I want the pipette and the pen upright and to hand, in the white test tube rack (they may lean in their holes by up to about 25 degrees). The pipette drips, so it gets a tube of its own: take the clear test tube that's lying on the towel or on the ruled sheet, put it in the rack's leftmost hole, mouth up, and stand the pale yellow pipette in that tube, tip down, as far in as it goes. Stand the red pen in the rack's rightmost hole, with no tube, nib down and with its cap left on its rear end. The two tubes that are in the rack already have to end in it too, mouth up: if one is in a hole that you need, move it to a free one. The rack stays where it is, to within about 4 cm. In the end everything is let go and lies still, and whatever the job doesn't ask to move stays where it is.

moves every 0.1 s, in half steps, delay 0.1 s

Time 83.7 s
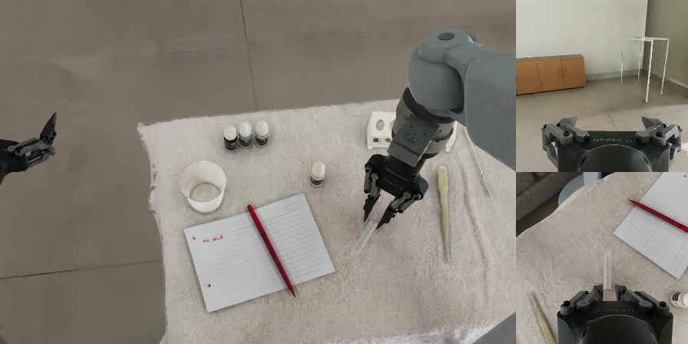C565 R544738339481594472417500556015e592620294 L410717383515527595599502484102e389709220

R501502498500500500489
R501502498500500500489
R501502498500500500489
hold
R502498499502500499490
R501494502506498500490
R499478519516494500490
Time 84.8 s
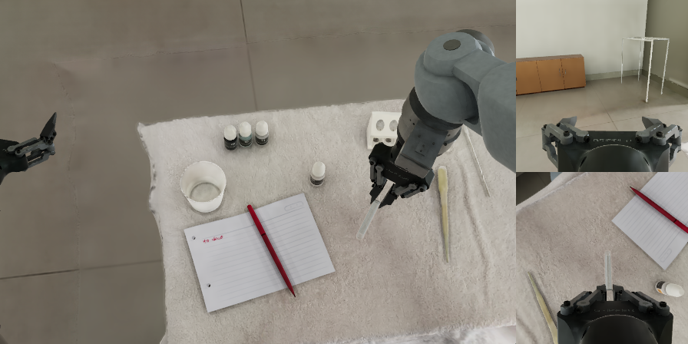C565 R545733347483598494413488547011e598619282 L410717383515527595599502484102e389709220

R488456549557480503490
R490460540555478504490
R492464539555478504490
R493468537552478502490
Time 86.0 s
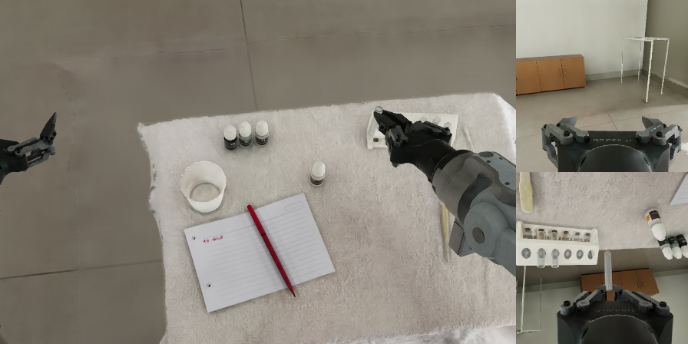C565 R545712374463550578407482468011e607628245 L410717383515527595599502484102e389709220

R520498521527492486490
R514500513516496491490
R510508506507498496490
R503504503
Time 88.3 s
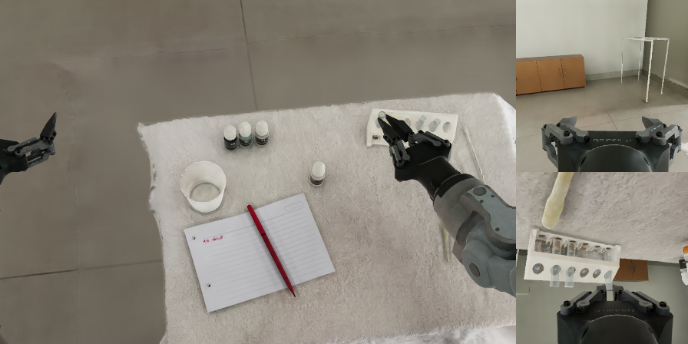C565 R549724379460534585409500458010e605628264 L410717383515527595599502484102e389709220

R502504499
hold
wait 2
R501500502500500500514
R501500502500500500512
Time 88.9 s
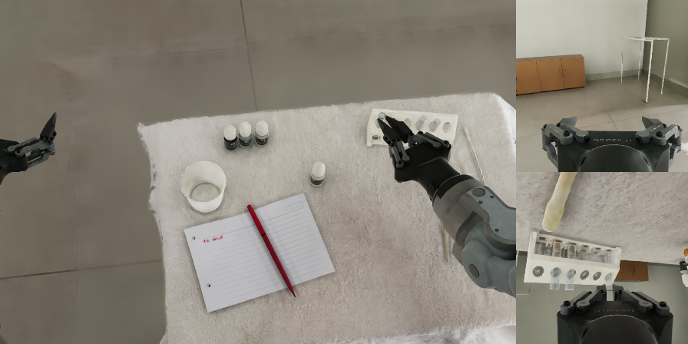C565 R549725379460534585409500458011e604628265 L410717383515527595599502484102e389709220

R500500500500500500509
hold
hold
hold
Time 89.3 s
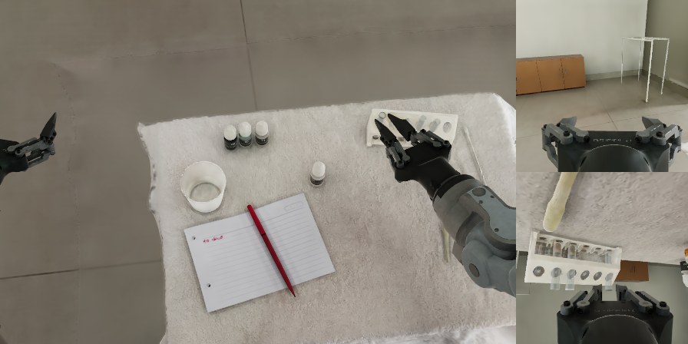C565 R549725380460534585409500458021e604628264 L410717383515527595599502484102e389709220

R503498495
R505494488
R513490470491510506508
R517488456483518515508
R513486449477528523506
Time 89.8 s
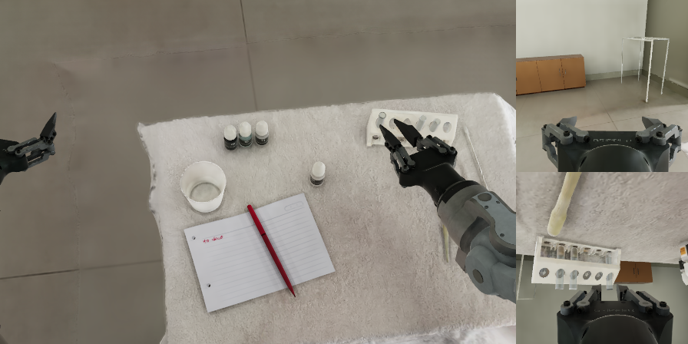C565 R552724375464537585407495463025e605628258 L410717383515527595599502484102e389709220

R511484447472536526500
R500482452469538531500
R495482460468538536500
R493486467466538536500
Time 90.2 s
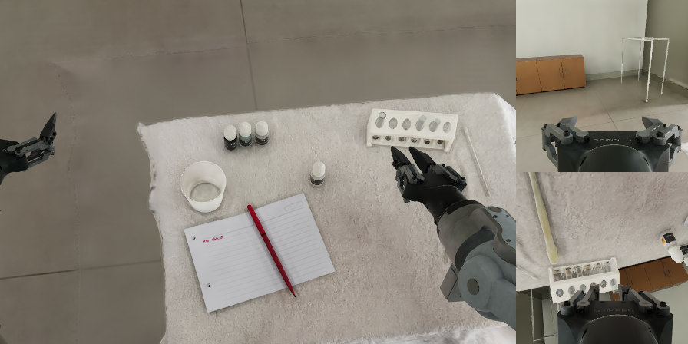C565 R555724364478551583405470493029e606629241 L410717383515527595599502484102e389709220

R493488473468540536500
R488488478470538535500
R488492478471536537500
R489490482473538536500
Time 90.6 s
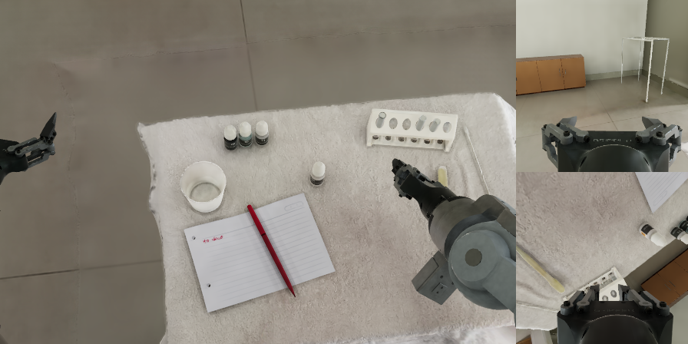C565 R554724357486567573420449531029e606631235 L410717383515527595599502484102e389709220

R491492484471538537500
R490492486473538538500
R493492489473538538500
R493496489473538538500
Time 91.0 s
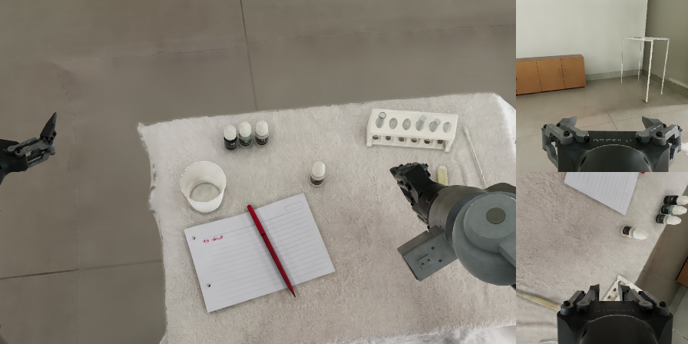C565 R551724352483578560452441564029e606631235 L410717383515527595599502484102e389709220

R494494493476540540500
R493498489477542539500
R495498489477542539500
R490500486478542541500
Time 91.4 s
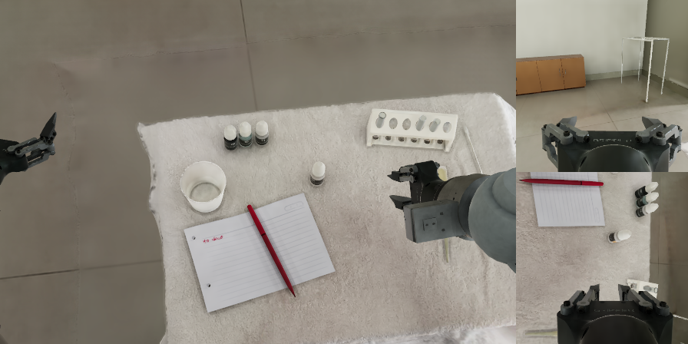C565 R548723349475583550493447584029e606632235 L410717383515527595599502484102e389709220

R492500488480544541500
R490502486480544543500
R488504487482546542500
R486506485483548538500
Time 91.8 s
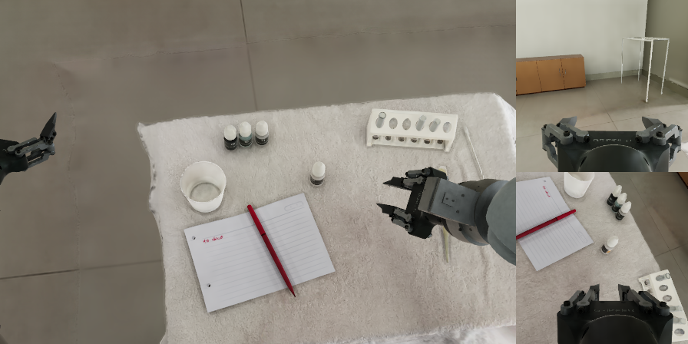C565 R545723346464580547536465587029e605633232 L410717383515527595599502484102e389709220

R481504482483548538500
R472502481485550535500e489530459
R468504480484552533500e487532460
R454502477484550525500
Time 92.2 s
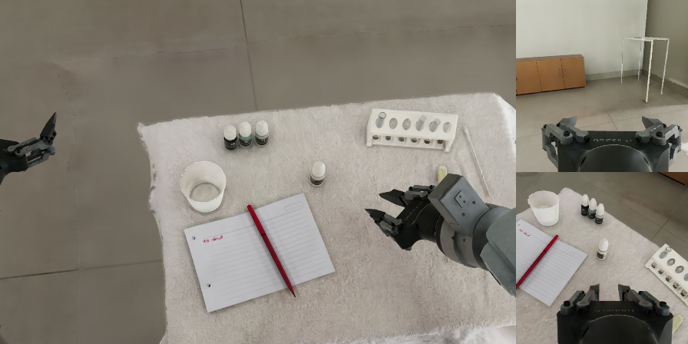C565 R541724343461576552573490568029e604637226 L410717383515527595599502484102e389709220

R454504477482550517500
R442500478479540508500
R442500478477532498500e526446603
R440496483474520488500e526386673
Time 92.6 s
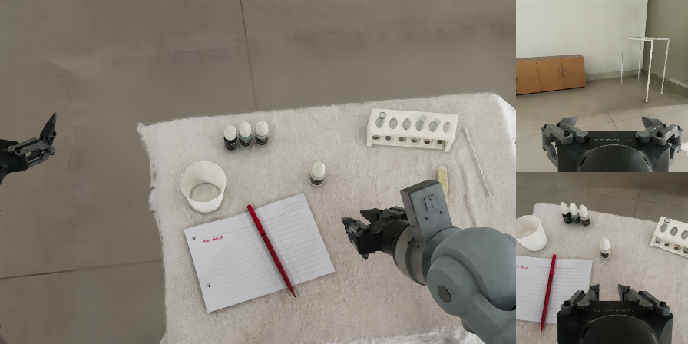C565 R533725339473581553593507536029e603638230 L410717383515527595599502484102e389709220

R440504479469510484500
R436502484466498480500
R434502487463492477500e414354733
R431500498462484475500e378368715
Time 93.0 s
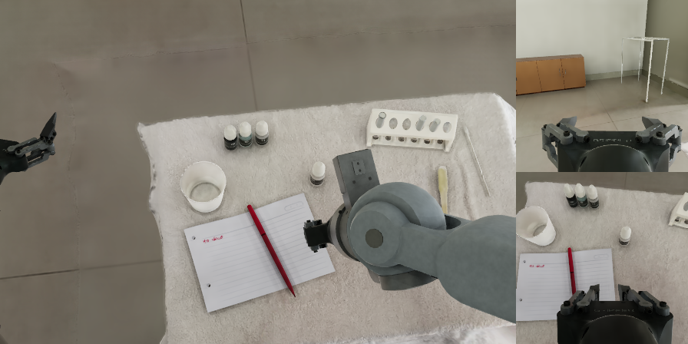C565 R520726334486594531596506526029e601615269 L410717383515527595599502484102e389709220

R438502502462478475500
R440506508471478483500
R447510510478480487500e391462596
R468510504486488493500e423470558
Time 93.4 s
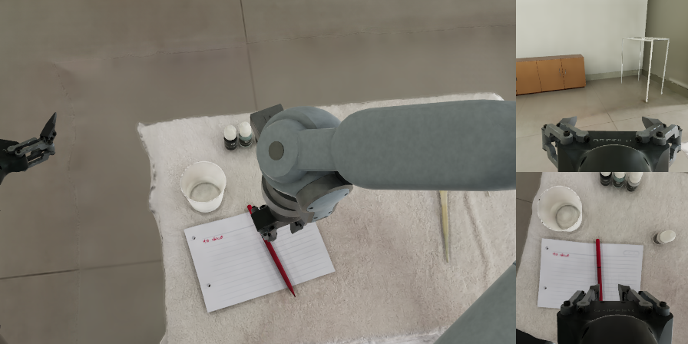C565 R507727332498600504592501539029e579598302 L410717383515527595599502484102e389709220

R490508509495494495500
R501506502
hold
hold
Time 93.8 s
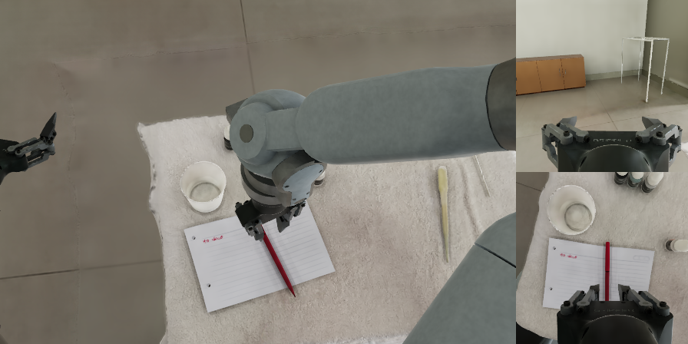C565 R504729333500600500591500543029e569594309 L410717383515527595599502484102e389709220

hold
R499508498
R501516496
R501528498
R501534498e474500519
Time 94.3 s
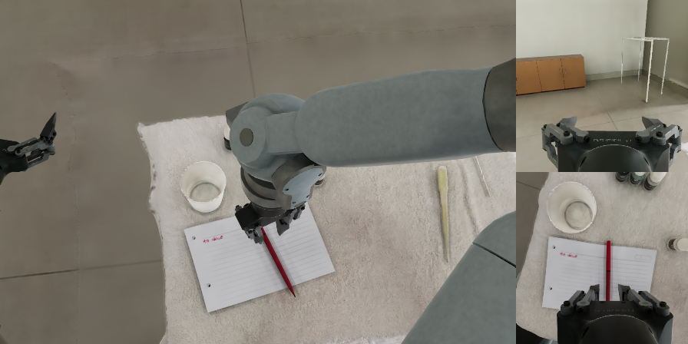C565 R504731332500600499590500543029e569596310 L410717383515527595599502484102e389709220

R501534498e468496521
R506530500
R504522501
R502516499
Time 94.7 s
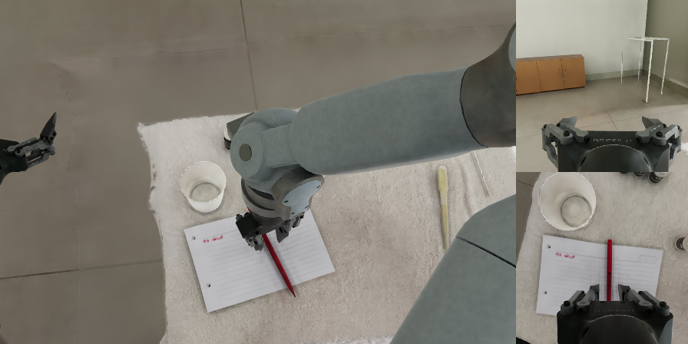C565 R504737331500600499590500543029e565596313 L410717383515527595599502484102e389709220

R501508502502500499471e481490507
R501504502502500499471e479484506
R503498503500500500481
R502498501500500500493
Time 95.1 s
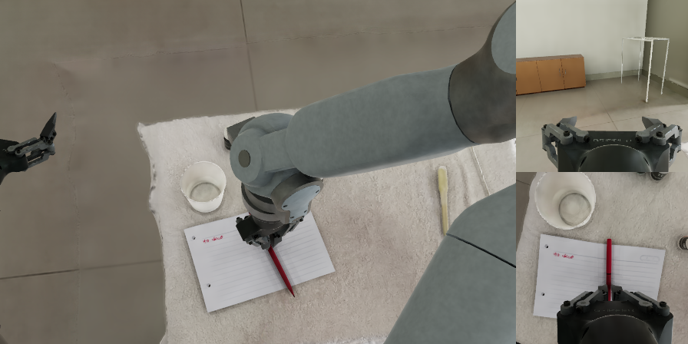C565 R504739331500600499590500543007e562596314 L410717383515527595599502484102e389709220

R502500501500500500493
R501500502500500500493
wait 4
R502494501502500499493
R505488503506502500493
R524476518513502503493
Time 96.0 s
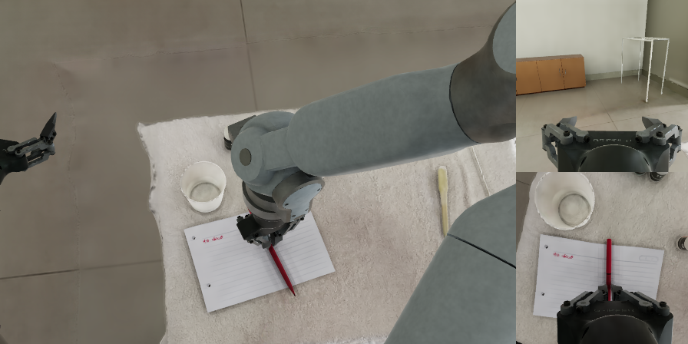C565 R504738332500600500591500542007e564595313 L410717383515527595599502484102e389709220

R539466531518502504493
R560458546527506507493e562470431
R573456555534508510493e581478410
R583456554539510514493
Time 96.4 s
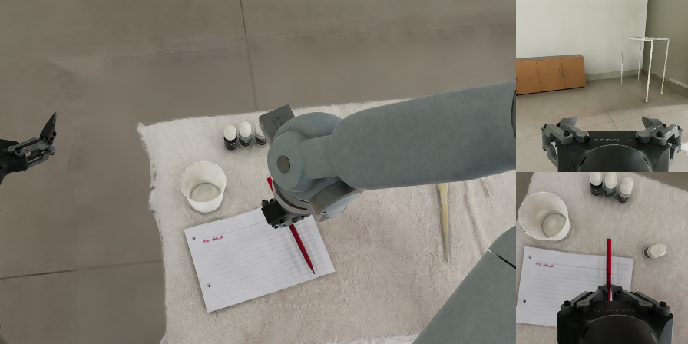C565 R514731341497598517591496540007e574591302 L410717383515527595599502484102e389709220

R579456555543508520493
R577462548542508524493
R575462548542506526493
R572466543541504528493
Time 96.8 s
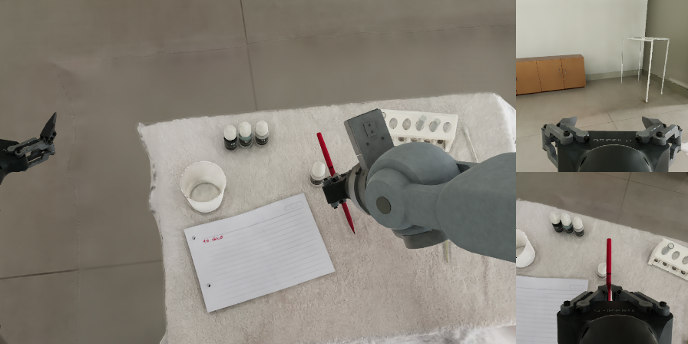C565 R530722353484586548593497536007e595597275 L410717383515527595599502484102e389709220

R570468543539502529493e551588352
R572468545539498531493e522544407
R576466550541496530493
R589470546542490524493
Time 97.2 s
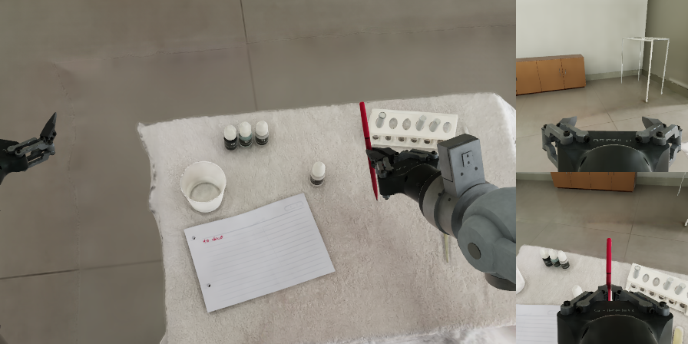C565 R543713362465562570592507540007e605611250 L410717383515527595599502484102e389709220

R589472544542486526493
R593474545542484524493
R593474545543484520493
R590470548542484516493
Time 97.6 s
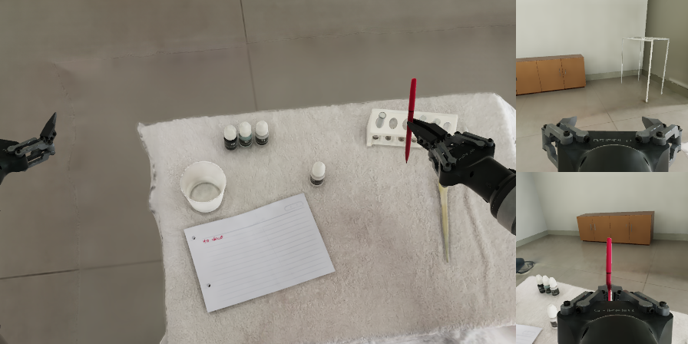C565 R557707370445530578583510555007e606626245 L410717383515527595599502484102e389709220

R587470547539486514493
R577476541530490513493
R565484534525494508493
R542494524516498504493
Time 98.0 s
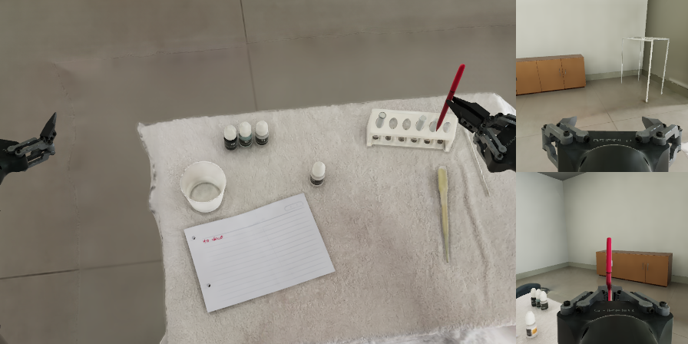C565 R570702376433506574574503567007e602656244 L410717383515527595599502484102e389709220

R522502513507500502493
R507502504
R503500503
hold
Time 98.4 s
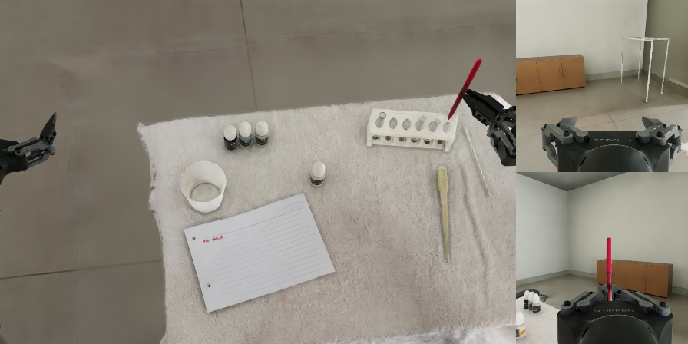C565 R574702378432501573573501568007e599664248 L410717383515527595599502484102e389709220

hold
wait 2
R502502493
R505504488
R504508491
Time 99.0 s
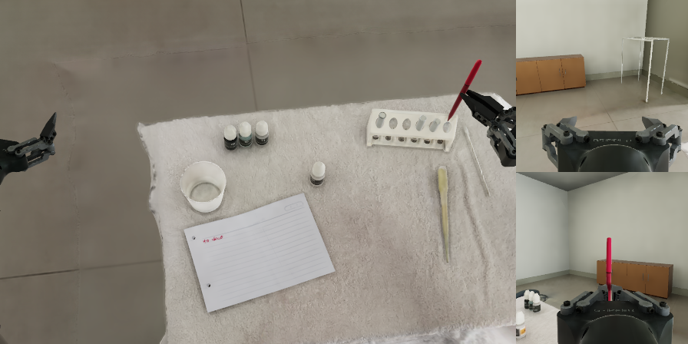C565 R574702378432501573573501568007e599664247 L410717383515527595599502484102e389709220

R504510499
R502516501
R501520502
R500530500
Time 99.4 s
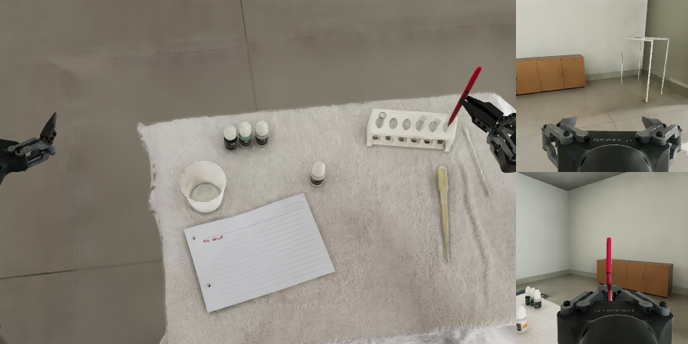C565 R575705377432501573573501568007e598665247 L410717383515527595599502484102e389709220

R502536499
R502540501e479538508
R502536501e479538508
R505524505
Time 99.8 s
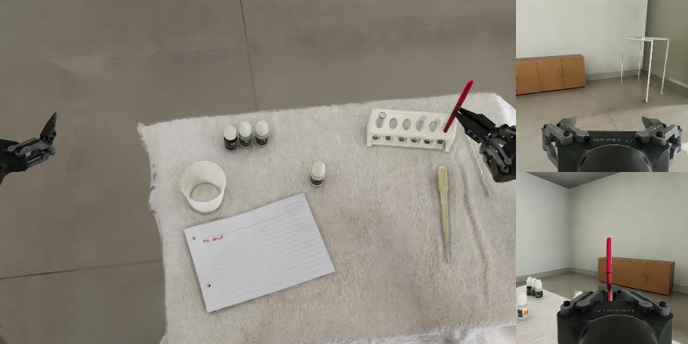C565 R574713377431501573573501569007e595671250 L410717383515527595599502484102e389709220

R505518503
R505510503
R502508501
hold
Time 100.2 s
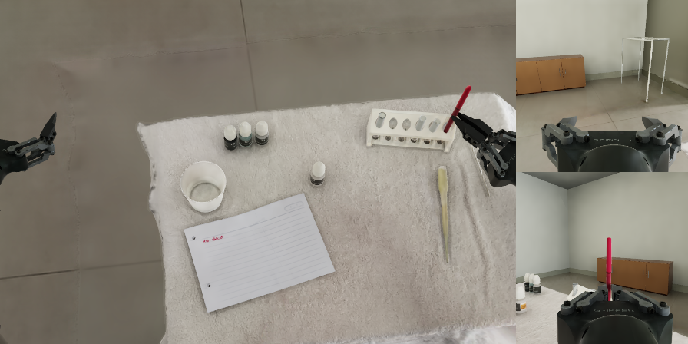C565 R575716377432501573573501568007e593674251 L410717383515527595599502484102e389709220

hold
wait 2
R500500500500500500515
R500500500500500500515
R500500500500500500512
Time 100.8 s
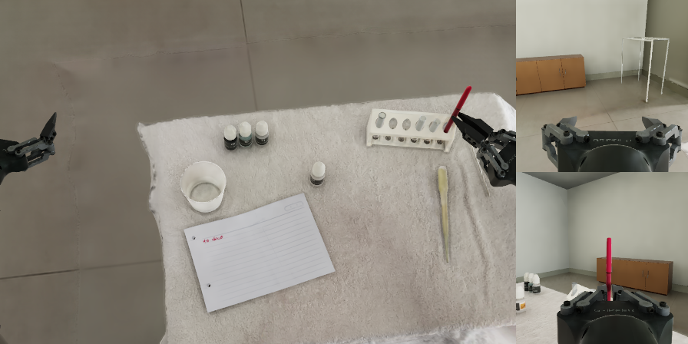C565 R575717377432501573573501568013e593675251 L410717383515527595599502484102e389709220

R500500500
R500500500
hold
R502500493
R507498488
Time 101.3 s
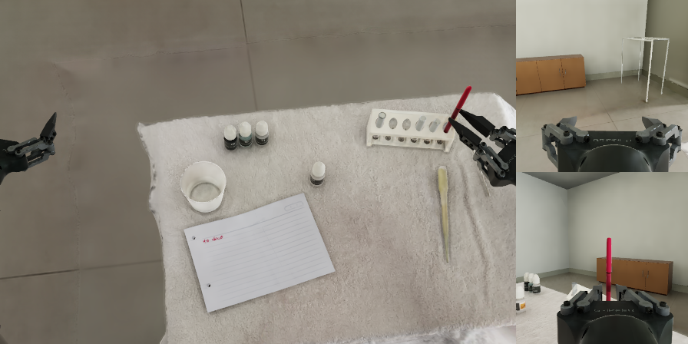C565 R575717377432501573573501568021e593674250 L410717383515527595599502484102e389709220

R516498469492504494509
R523498454483508490509
R513500441469508484506
R499502436459510480500
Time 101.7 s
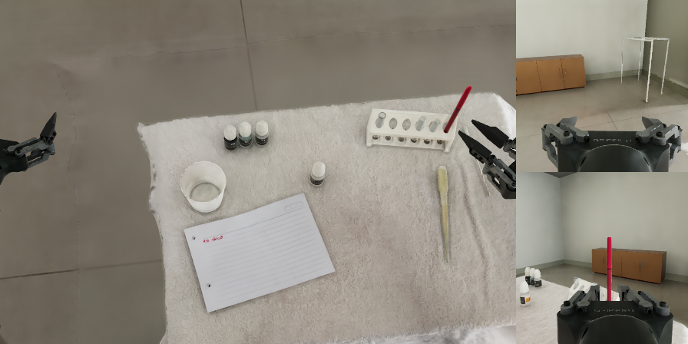C565 R580717371436511576577503564028e598661245 L410717383515527595599502484102e389709220

R486500442454508477500e550264516
R477510446451506478500e508210628
R479514446446508475500
R471530446435510474500e439298618
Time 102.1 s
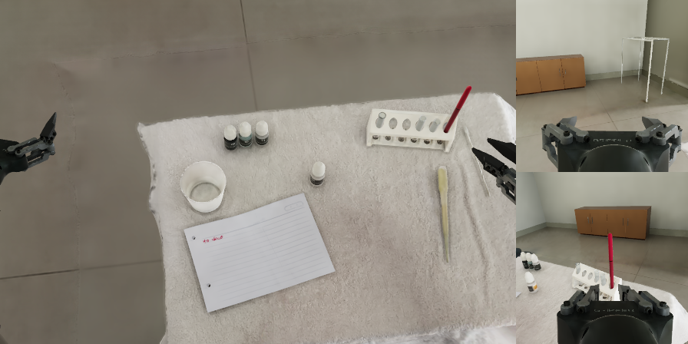C565 R582715362449543574584509553029e605617250 L410717383515527595599502484102e389709220

R476516449438514477500
R485508460442518478500
R483506467445518480500
R481504474447518481500
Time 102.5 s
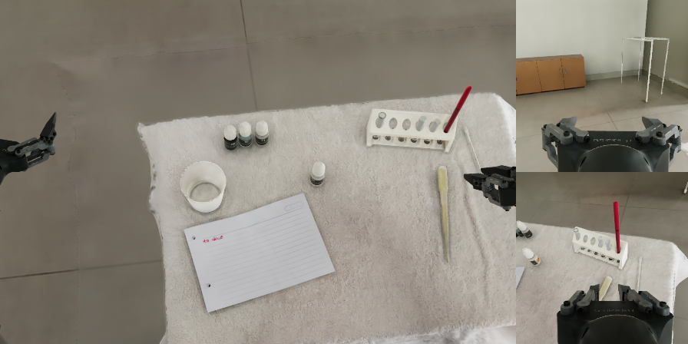C565 R579720353468579552592515535029e591585269 L410717383515527595599502484102e389709220

R481508476445522482500
R480510480447524481500
R479514485454524481500e440484576
R480520489457526480500e431496589
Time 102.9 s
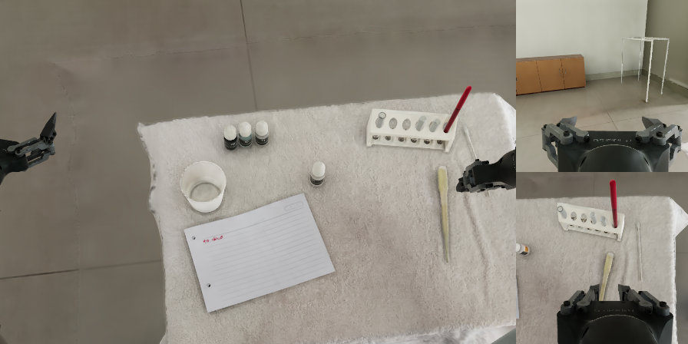C565 R577721349484596524598513514029e579575281 L410717383515527595599502484102e389709220

R481528497467522484500
R483534505477516485500
R490530503487510491500
R492522502493502496500e458508543
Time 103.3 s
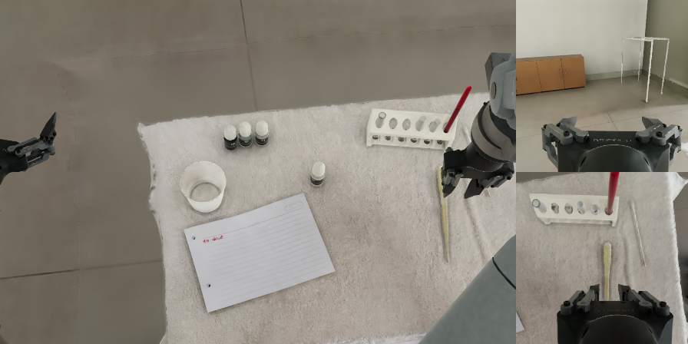C565 R573727348499600501600501494029e566576298 L410717383515527595599502484102e389709220

R500510500e468502527
R503504497
hold
hold
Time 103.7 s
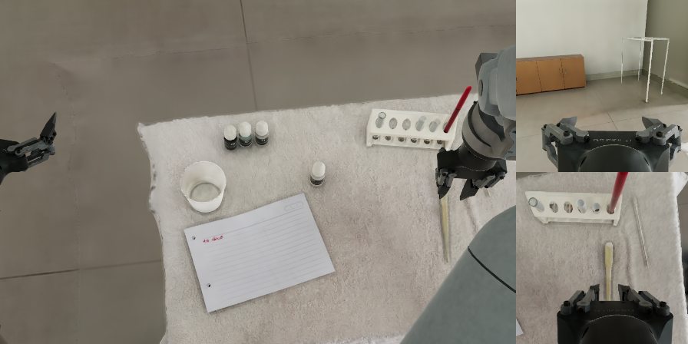C565 R573729348500600499600500493029e562577302 L410717383515527595599502484102e389709220

hold
R499510496
R500516494
R500528492500498500500
R500536492
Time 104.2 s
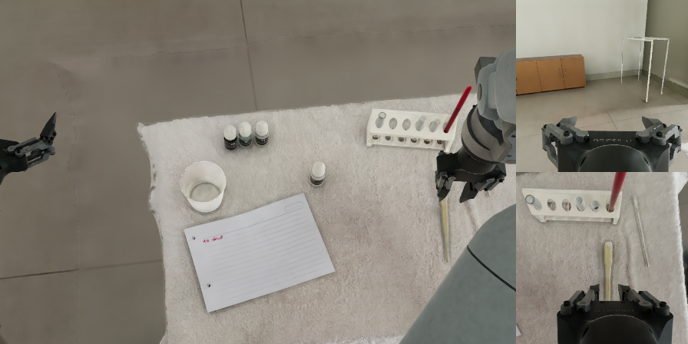C565 R573731347500600499600500493029e562578303 L410717383515527595599502484102e389709220

R498536492e492522523
R499532496e490520523
R502522499
R502514499
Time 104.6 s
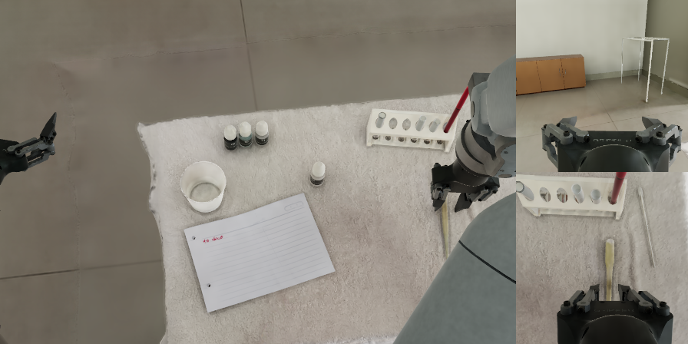C565 R573738346500600499600500494029e561582307 L410717383515527595599502484102e389709220

R499506502500500500470
R496502501500500500470
R498500501500500500482
R499500502500500500493
